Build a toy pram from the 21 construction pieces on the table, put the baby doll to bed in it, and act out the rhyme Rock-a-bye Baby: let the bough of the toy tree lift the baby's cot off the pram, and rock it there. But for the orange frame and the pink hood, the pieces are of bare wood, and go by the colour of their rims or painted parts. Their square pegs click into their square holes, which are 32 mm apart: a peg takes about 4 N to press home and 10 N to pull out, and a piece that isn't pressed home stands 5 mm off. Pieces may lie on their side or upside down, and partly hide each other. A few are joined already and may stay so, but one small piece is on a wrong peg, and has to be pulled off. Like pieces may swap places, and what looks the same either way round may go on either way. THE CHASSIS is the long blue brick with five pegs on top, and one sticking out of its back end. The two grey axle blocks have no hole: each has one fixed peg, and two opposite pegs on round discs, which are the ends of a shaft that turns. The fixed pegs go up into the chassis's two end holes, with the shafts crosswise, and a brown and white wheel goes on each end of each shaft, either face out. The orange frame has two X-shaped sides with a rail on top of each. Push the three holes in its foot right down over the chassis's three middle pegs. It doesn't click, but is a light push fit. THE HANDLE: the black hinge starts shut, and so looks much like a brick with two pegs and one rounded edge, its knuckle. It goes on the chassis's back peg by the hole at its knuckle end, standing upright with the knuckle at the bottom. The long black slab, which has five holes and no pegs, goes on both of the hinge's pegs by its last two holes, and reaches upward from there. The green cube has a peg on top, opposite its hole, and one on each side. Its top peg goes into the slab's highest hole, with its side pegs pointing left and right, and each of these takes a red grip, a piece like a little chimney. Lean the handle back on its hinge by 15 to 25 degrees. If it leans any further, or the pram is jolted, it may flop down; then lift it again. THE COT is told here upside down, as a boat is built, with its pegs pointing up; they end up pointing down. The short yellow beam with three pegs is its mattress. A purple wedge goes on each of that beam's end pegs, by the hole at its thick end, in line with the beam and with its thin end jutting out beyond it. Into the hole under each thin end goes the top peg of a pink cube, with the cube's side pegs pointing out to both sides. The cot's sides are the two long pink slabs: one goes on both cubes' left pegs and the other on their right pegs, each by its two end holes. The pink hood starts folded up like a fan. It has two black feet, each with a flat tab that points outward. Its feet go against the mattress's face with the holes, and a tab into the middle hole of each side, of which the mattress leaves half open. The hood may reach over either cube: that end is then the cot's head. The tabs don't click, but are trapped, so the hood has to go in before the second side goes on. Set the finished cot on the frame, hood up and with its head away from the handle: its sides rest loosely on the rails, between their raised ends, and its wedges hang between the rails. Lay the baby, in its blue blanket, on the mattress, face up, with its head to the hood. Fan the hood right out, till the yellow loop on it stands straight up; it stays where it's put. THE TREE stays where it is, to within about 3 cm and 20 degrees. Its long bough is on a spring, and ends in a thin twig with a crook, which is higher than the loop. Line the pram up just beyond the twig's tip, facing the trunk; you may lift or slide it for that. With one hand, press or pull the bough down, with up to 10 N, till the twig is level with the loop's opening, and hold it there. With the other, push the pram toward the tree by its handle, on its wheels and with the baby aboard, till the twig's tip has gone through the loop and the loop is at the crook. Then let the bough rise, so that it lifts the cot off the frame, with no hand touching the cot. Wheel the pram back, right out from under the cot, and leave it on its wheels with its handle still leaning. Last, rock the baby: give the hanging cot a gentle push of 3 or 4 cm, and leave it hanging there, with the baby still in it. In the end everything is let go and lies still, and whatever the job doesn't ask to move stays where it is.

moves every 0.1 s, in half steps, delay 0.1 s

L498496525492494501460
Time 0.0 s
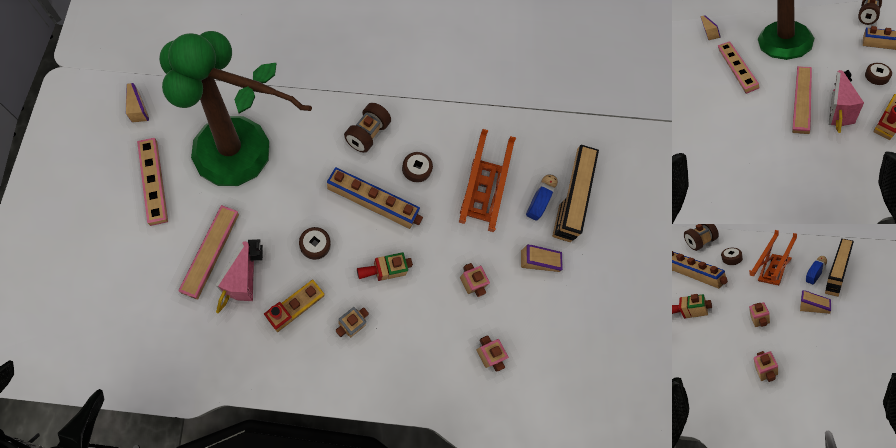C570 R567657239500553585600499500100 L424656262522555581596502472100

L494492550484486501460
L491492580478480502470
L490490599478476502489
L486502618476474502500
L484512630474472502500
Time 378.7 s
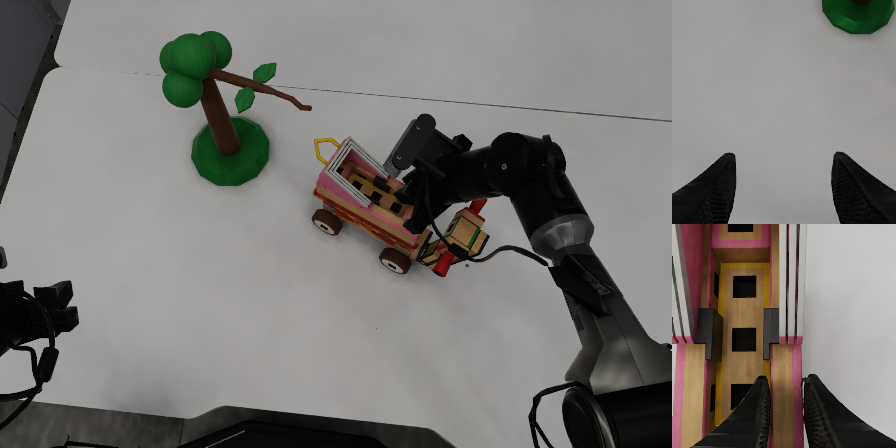C570 R525675326456586525552502585015 L417655288501581558600500498049

R498512502
R498514502
R498516502
R498514502
R498514502
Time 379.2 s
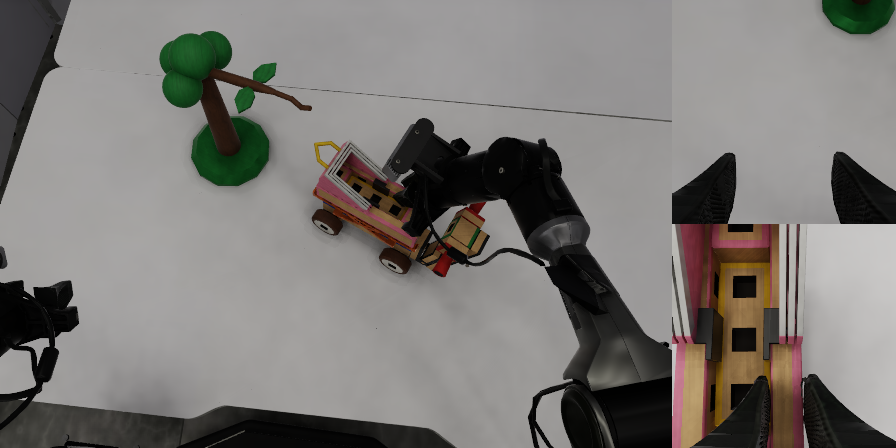C570 R525677326456586525552502585015 L417655288501581558600500498049

R498516502
R498512502
R498514502
R498516500
R498514500
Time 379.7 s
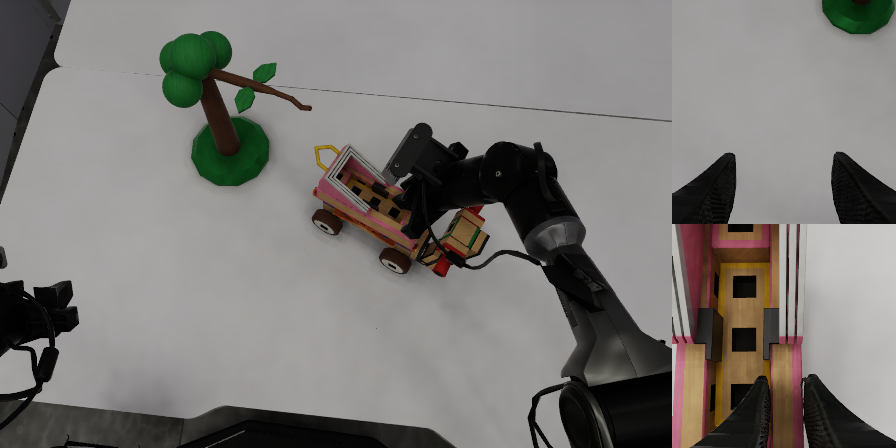C570 R525680327456586525552502585015 L417655288501581558600500498049

R498510500
R498504502
hold
hold
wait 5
R500502498500498500519
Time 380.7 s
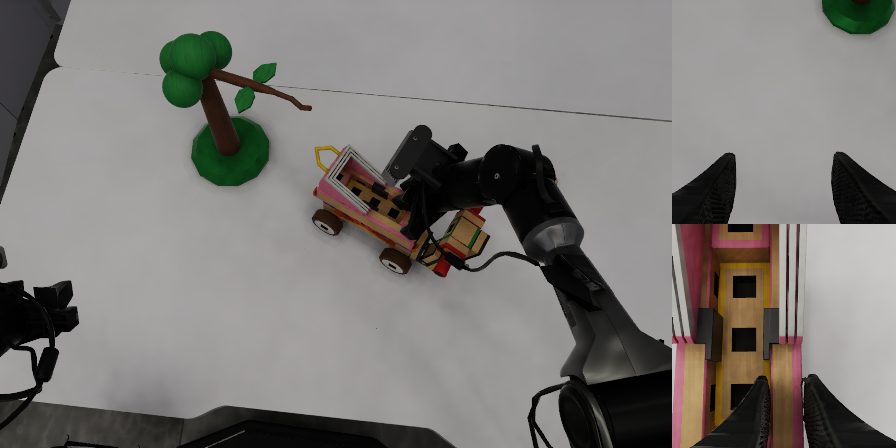C570 R525681327456586526553501585015 L417655288501581558600500498049

R500502498500498500519
R500502498500498500514
R501504496
R501504496
R501504496
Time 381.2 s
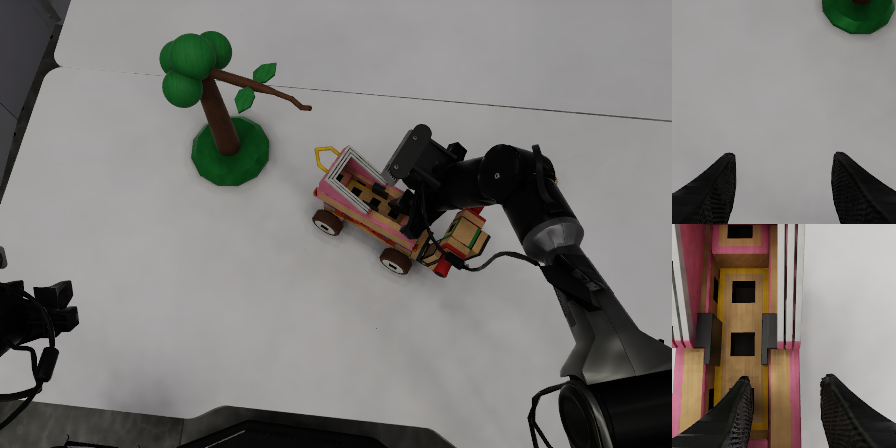C570 R525681327455585527552500585033 L417655288501581558600500498049

R501504496
R495482497
R490458500
R484436503502498498500
R482424503506496497500
R460416500521488491500
R437406500536482486500
R424388506554484493515
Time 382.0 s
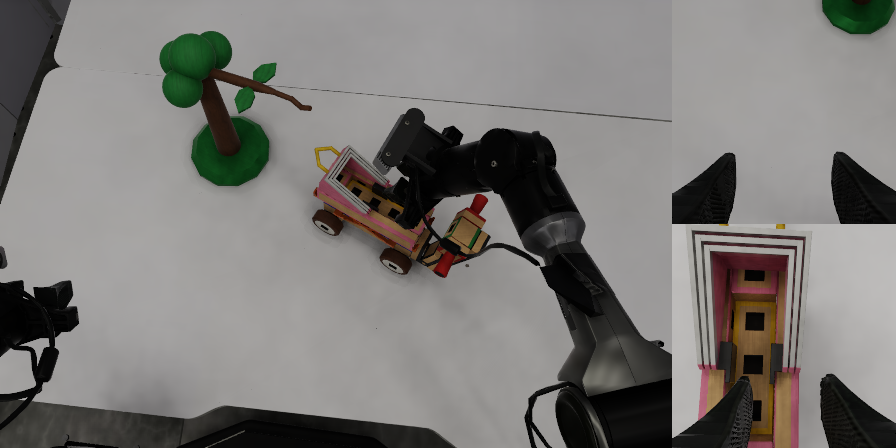C570 R521670328457585529548495588033 L417655288501581558600500498049

R420374519567490501515
R458370541566512520508
R495376556560528533500
R541390564547542543500
R572400568540550550500
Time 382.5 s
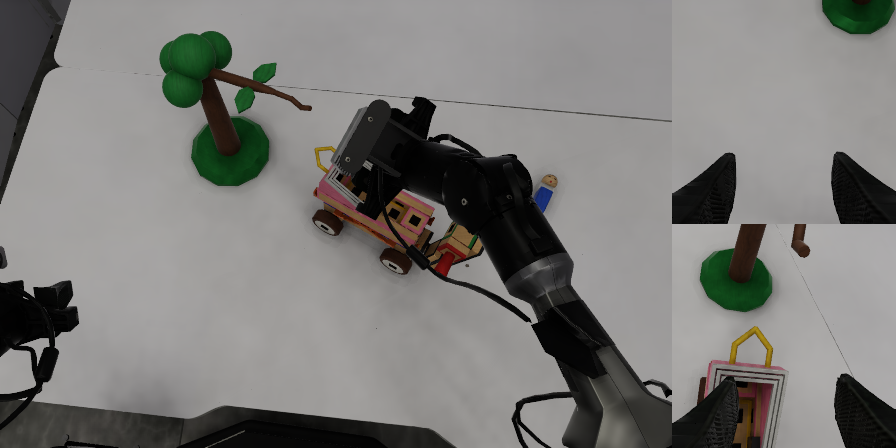C570 R510649333452565559552466579047 L417655288501581558600500498049

R606410566534558549500
R625418561532564548500
R644430550527566544500
R656438540525568543500
R666454526520570539500
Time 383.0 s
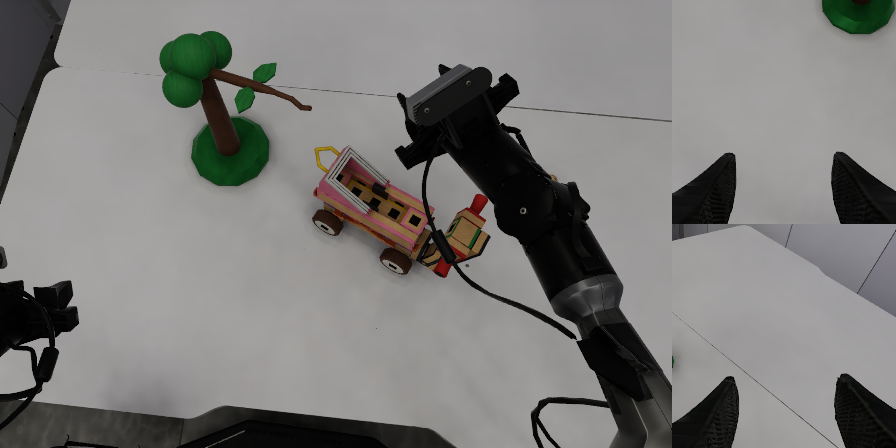C570 R531636345467537587586475544047 L417655288501581558600500498049

R671464515520570535500
R670480501515568532500
R670490489513568530500
R666508475506568527500
R663520466504568524500
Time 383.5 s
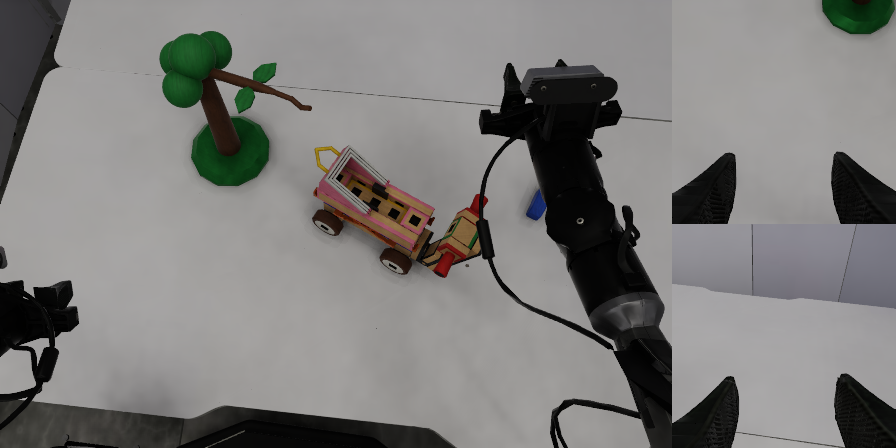C570 R563634347504525597600495498047 L417655288501581558600500498049

R653540455499564520500
R646554448495562517500
R621576446488556516500
R603596447484550517500
R562622460476534516500
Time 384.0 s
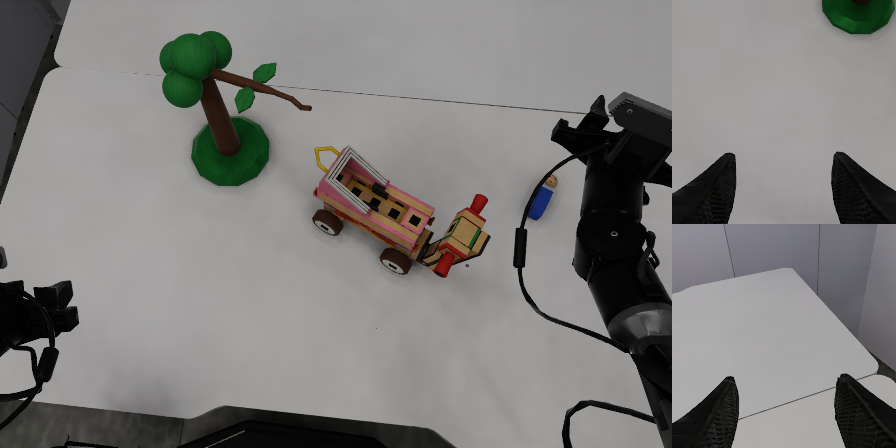C570 R591646338539533586590507456047 L417655288501581558600500498049

R532640471472522515500
R495646485470510515500
R474648492470500513500
R459640494470494513500
R446634494472488513500
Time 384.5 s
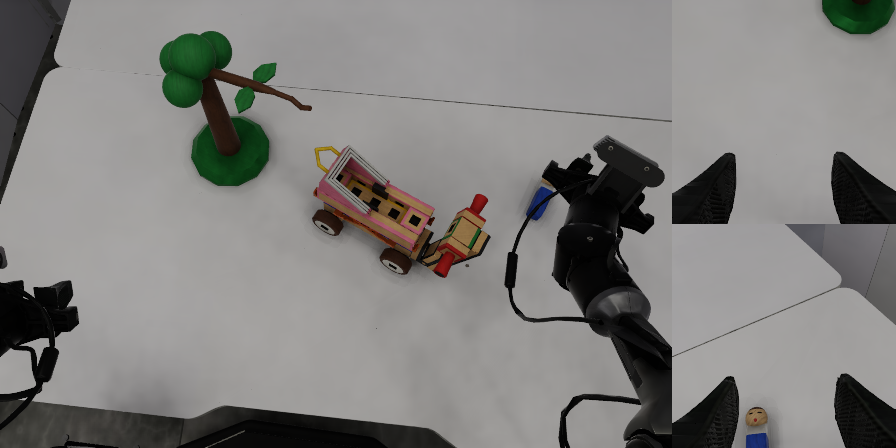C570 R595676333545554571583503444047 L417655288501581558600500498049

R442618493474486514500
R446608490478486514500
R463586498483490509500
R479572505489494508500
R489540508494496503500
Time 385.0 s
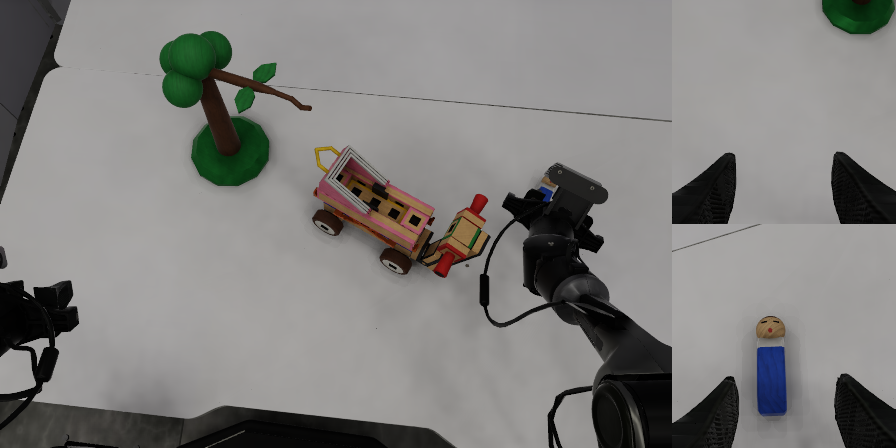C570 R587699330537569563586500449047 L417655288501581558600500498049

R492514511
R494496513
R496490513
R496492511
R496492511
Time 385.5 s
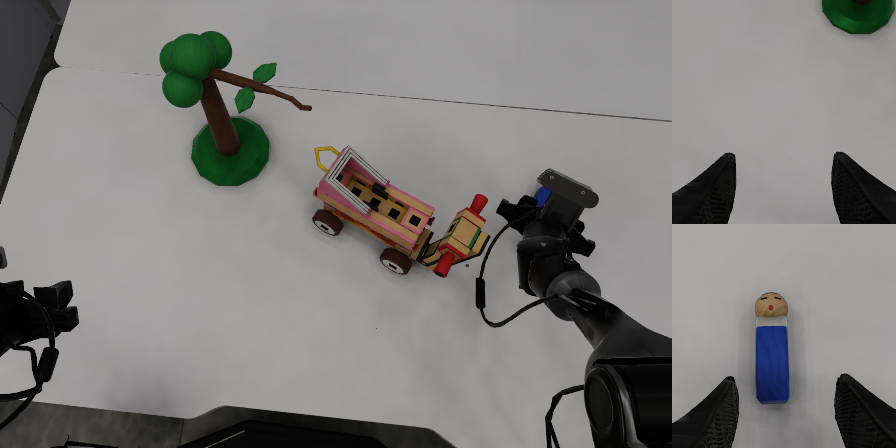C570 R587703330536571561587500450047 L417655288501581558600500498049

R495494509
R497496505
hold
hold
hold
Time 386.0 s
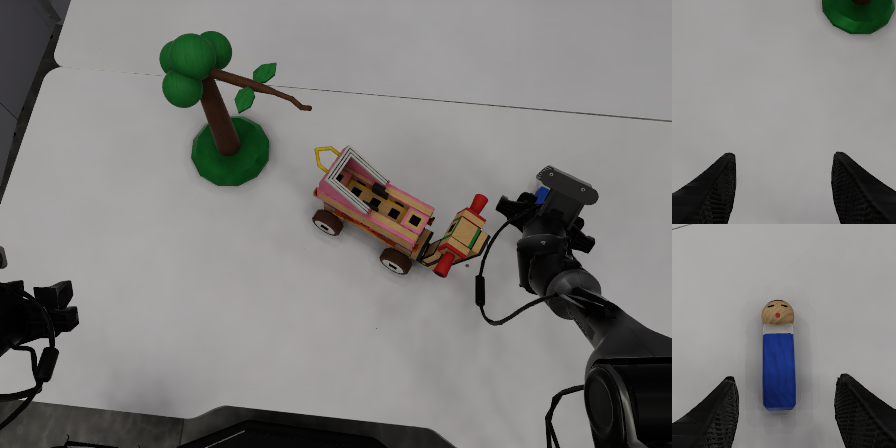C570 R586703331535570562587500451047 L417655288501581558600500498049

hold
R501508506500498502500
R502516512
R503522516498498502500
R505524515
R510526515
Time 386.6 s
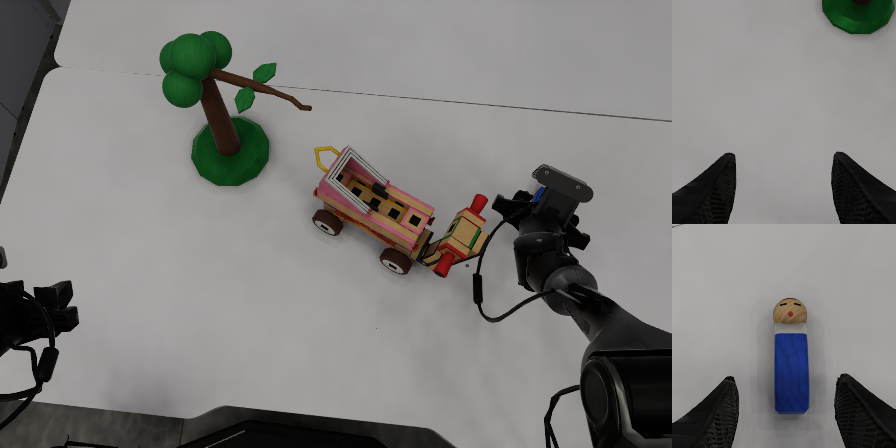C570 R585705333533570563588501453047 L417655288501581558600500498049

R514524512
R514522512
R513514506
R511512506
R513514506
